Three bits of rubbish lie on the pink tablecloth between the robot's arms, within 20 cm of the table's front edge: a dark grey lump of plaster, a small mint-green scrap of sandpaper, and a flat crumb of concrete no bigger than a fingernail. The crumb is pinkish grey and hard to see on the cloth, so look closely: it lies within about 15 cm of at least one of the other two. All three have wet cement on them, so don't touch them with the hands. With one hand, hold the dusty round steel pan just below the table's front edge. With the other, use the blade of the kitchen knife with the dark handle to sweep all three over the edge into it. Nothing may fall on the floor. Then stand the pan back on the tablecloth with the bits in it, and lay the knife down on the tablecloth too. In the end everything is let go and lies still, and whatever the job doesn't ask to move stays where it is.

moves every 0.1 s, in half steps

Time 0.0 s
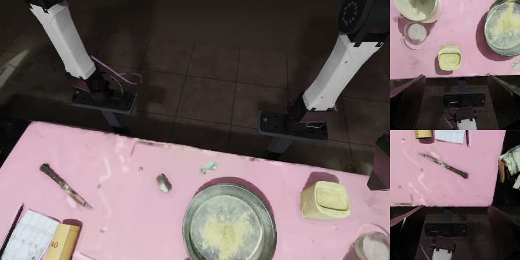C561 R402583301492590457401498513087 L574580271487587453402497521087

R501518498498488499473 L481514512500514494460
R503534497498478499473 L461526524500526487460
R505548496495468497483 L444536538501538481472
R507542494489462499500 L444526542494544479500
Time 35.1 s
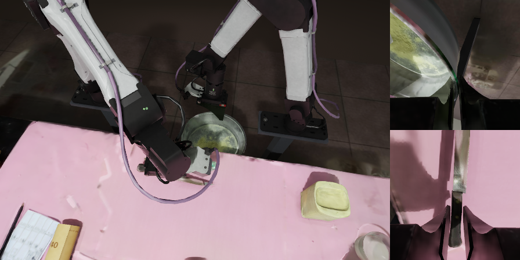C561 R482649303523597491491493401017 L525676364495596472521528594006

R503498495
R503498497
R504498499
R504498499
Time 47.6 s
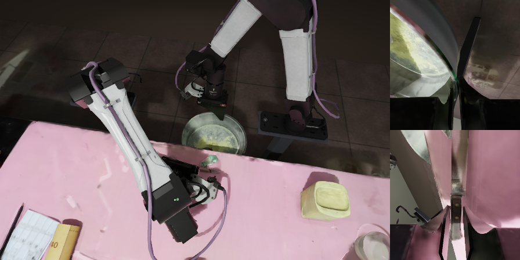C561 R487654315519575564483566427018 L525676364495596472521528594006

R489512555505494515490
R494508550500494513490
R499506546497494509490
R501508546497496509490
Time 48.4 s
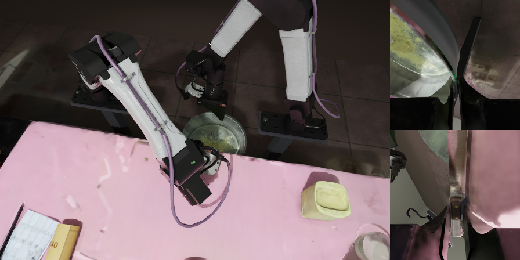C561 R488654332510575566482566427017 L525676364495596472521528594006

R505508532
R503498524
R502488520
R493458506
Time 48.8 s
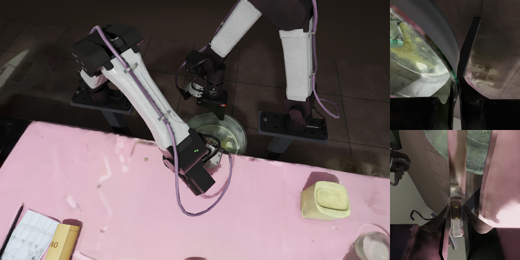C561 R488653336510575565482566427017 L525676364495596472521528594006

R482436497
R478440496
R452458487506502505490 L480500502499504498494
R429478471506502507490 L462500505499508498494
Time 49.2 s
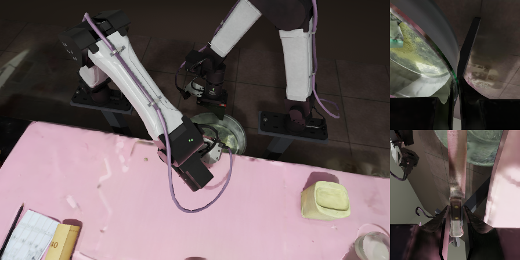C561 R488647335512577563483564425017 L525676364495596472521528594006

R407490461508502506490 L447502510500512500494
R418494477506498507490 L461510501497510497494
R415496482506492507490 L467516493494512493494
R410494479504490507490 L462516491493514492494
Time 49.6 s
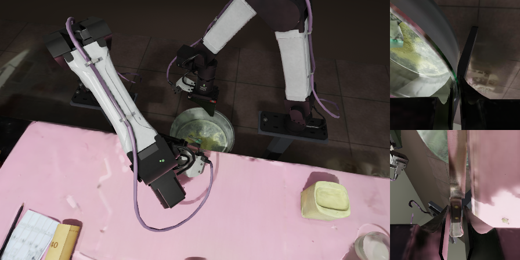C561 R478647328517576563479565427017 L515674367491596475525527593006

R400496472504492507490 L444514496493516492494
R412496478504494507490 L455512495494514493494
R411496481506492507490 L453514497494514495494
R407494482506490507490 L455516495494516493494
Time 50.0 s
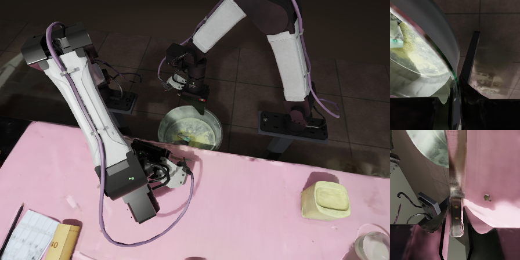C561 R469647322520577561477564427017 L507674369490596476529526592006

R398494479508490506490 L444518494494516493494
R412494485509492508490 L454516493494514495494
R412494485509490508490 L452514493494514495494
R411496483511488507490 L449516497494516493494
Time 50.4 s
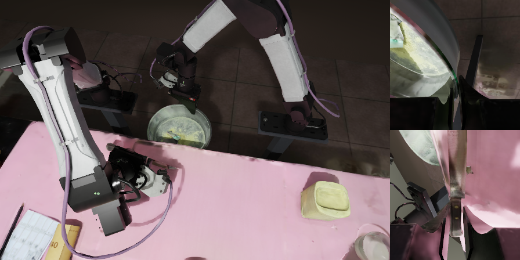C561 R457647316521578559477563426017 L499674370489596476536526590006

R401496475510490505490 L437518498494518495494
R415498482512492507490 L449518497495514497494
R419506495515490508490 L457516494495514497494
R425512506519488509490 L461516495494512495494
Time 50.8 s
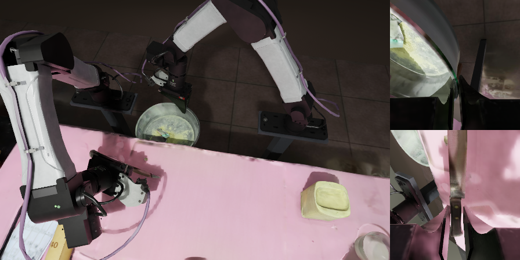C561 R447647311523580556476561424017 L491674371488596477541526587006

R426512510519488507490 L459520496494512495494
R431510508519490507490 L461518495495510497494
R450510521517488507490 L475518493496506499494
R468510533519486509490 L487518491496504499494
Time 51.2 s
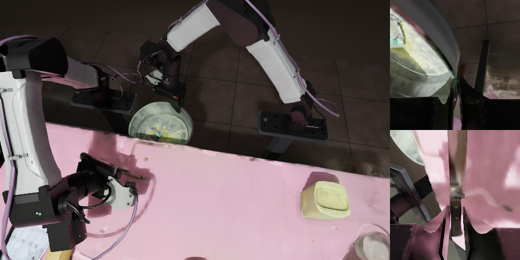C561 R441648310523579556475561424017 L486674371488596477545526585006

R477512542519486509490 L493518492
R480512544517488509490 L491520492
R482512539515488508490 L489520493
R486510529511488507490 L489520493
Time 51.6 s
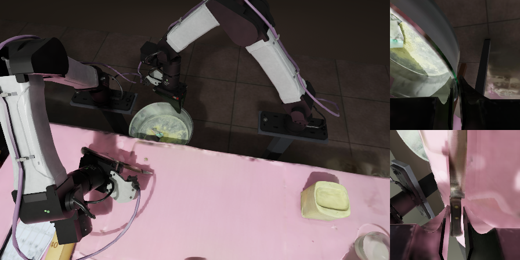C561 R440649315521576562476565428017 L487675371489596476546527585006

R486510523506488507490 L488516495
R485508519504490507490 L487510498
R484504515504490507490 L486502502
R484502509502492506490 L487498504502500506494
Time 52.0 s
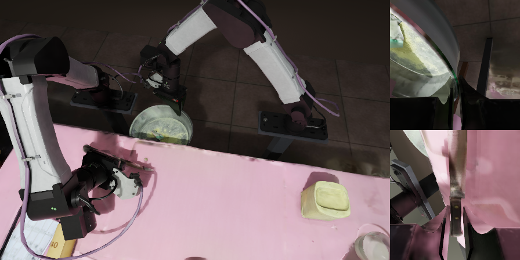C561 R440651317520575563476566429017 L486677370490596474546527584006

R483500507502492506490 L489500505
R483500507502492506490 L493500504
R483500507504492505490
R483500507504492507490
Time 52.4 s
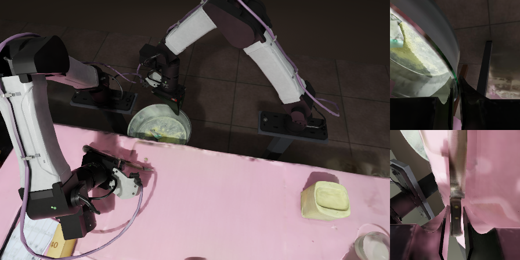C561 R440651317519576562476565428017 L485677370488596475546528585006

R485500507504492505490
R488498508506494505490
R492498509505496503490
R496498507
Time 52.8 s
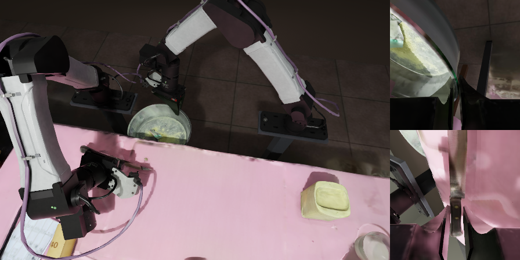C561 R439651317516577562476564427017 L485677370488596475546528585006

R498498507
R500498506
R500498506
R500496506
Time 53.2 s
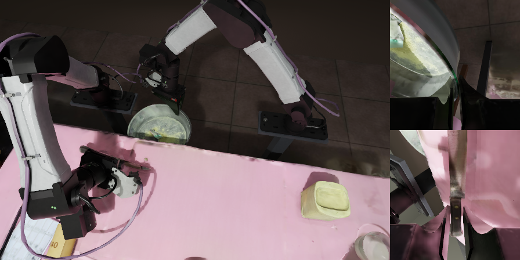C561 R438651317516576563477564427017 L485677370488596475546528585006

R500498506
R502498506
hold
hold
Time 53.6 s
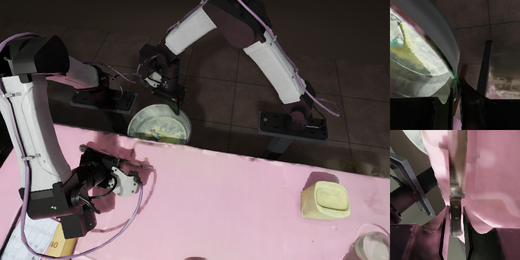C561 R438650317515576563477565428017 L485677370488596475546528585006

hold
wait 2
R502510499505494511490
R499518498509488524490
R499526498508484527490
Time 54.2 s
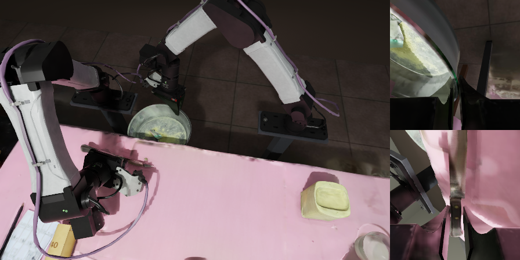C561 R439652319509573568478568430017 L485677370488596475546528585006

R495526497504488526490
R493514504499494519490
R492508509496496516490
R496506520496498514490
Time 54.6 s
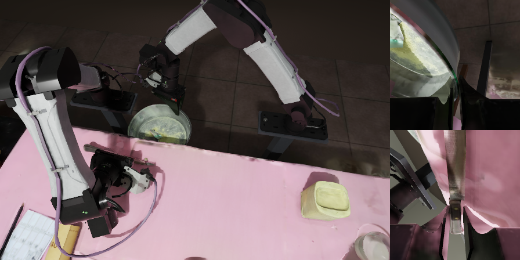C561 R440654321501570571477569432018 L485677370488596475546528585006

R498506528495498512490
R500504529493498511490
R503504524485498507490
R506506521481500506490
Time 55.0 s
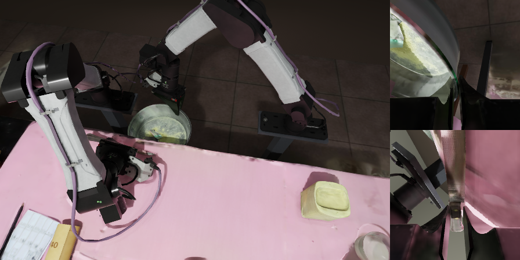C561 R440653330496565576475573436017 L485677370488596475546528585006

R510506520480500504490
R512508519480502504490
R513510521482502501490
R513512523482502501490
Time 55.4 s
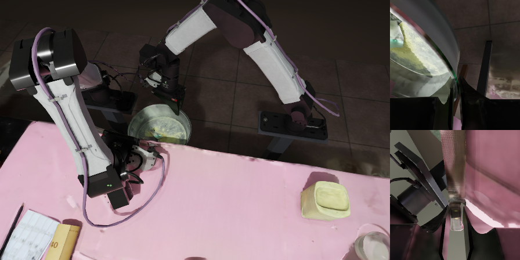C561 R440653337491565575475572435017 L485677370488596475546528585006

R516512525481504499490
R520512525481504499490
R522512525482506497490
R523512520482506497490
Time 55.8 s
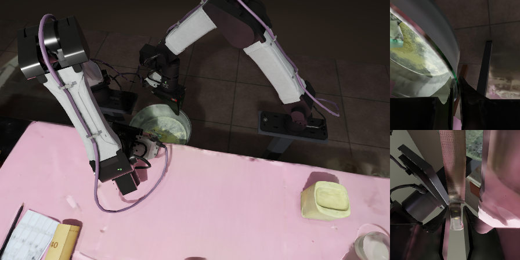C561 R441653344488565575475571434017 L485677370488596475546528585006

R523512514484508494490
R521502508484508494490
R523494506484508494490
R516466491479508494490
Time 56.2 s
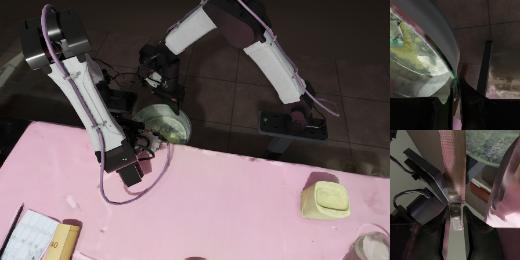C561 R442652347487567573475569432017 L485677370488596475546528585006

R513442480477506492490
R501450454467504493490
R488466433459500496490
R477488417453496497490
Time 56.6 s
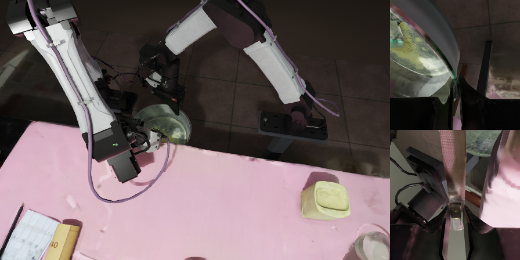C561 R442646342490577563478560423017 L485677370488596475546528585006

R470498407448494499490
R471506396441490497490
R475512382434486495490
R478514371431486492490
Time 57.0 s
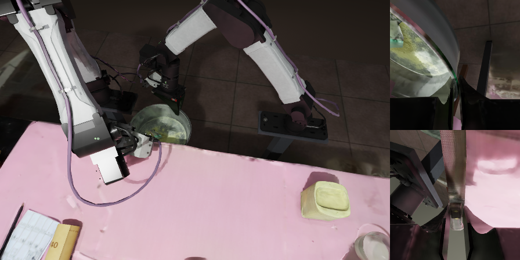C561 R437646333487587549480546413017 L485677370488596475546528585006

R479514368431486492490
R487510387441490493490
R489508393443490492490
R490506398446490493490
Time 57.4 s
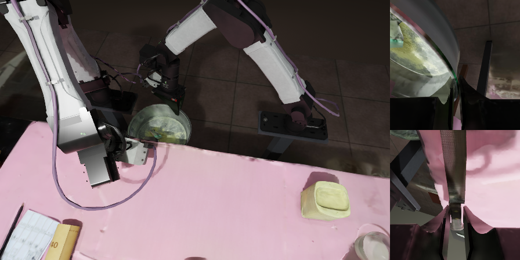C561 R434648323487594532486530406017 L485677370488596475546528585006

R489504401446492493490
R490502411450494494490
R493506421457496494490
R495510428461496495490
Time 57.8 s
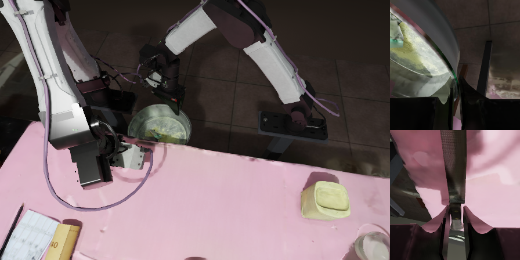C561 R433650318488597521489520403017 L485677370488596475546528585006

R496512432463498496490
R497510434463498496490
R497510434463498496490
R497510434463498496490
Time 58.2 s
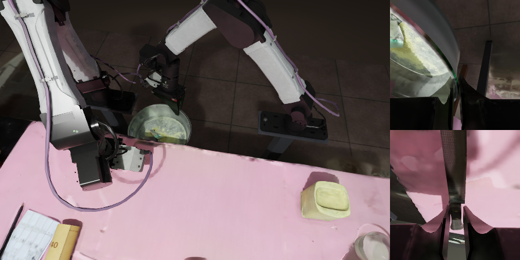C561 R432652316487598517491516402017 L485677370488596475546528585006

R498506436465500496490
R501500439467500495490
R499496442470502497490
R500494446472502496490
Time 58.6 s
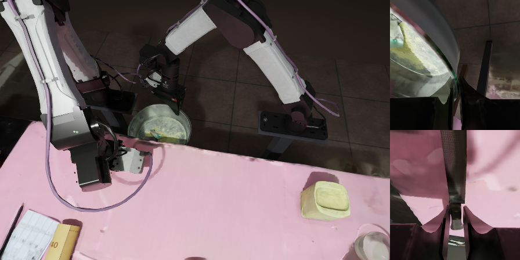C561 R432653314488598514491513401017 L485677370488596475546528585006

R499494448472502498490
R500494450474502497490
R501494454476500497490
R503494461480500496490
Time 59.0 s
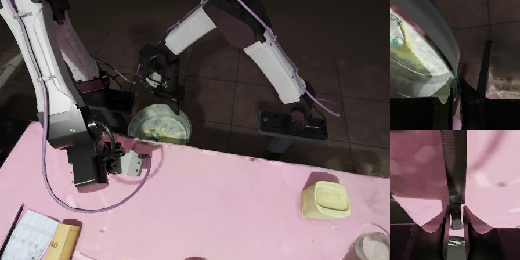C561 R431653311488599508491507401017 L485677370488596475546528585006

R504496472484500496490
R505500482491500498490
R503502491
R501502498
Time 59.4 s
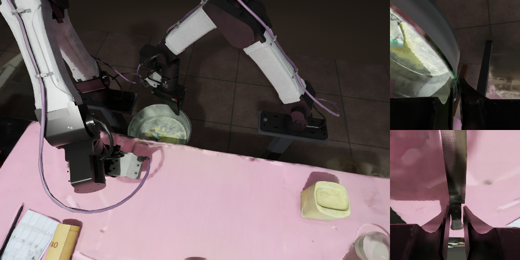C561 R432653308489599502491501400017 L485677370488596475546528585006

hold
hold
hold
R481506506501500504490 L519500521
R461508510502500506490 L538502543
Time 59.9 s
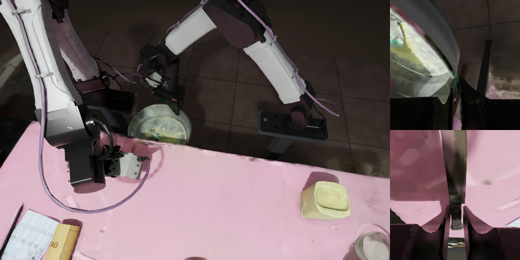C561 R431653308489599502491501400017 L486677371489596475546528585006

R453520510502500508490 L554502561
R458526506500500506490 L563500579
R477520499 L546492561
R490520495 L544472549501494504494
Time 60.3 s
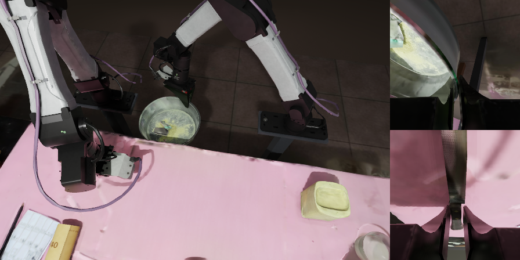C561 R425657310486599504490502401017 L494679381489596475549528583006

R495520491 L546452543501490504494
R498518494 L538448528501490504494
R498516499 L535418519501490504494
R496514501 L526394511501490504494
